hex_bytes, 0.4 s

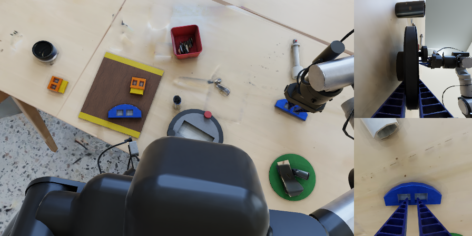R 386 962 245, 0 100 0, 88 0 -48, 19. L 14 931 110, 73 21 65, 16 -98 14, 20. Camera 983, 0 98 22, 100 0 0

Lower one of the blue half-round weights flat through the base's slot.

7F28008088007EB7EBFFF7F97A17F99107F57FB75C
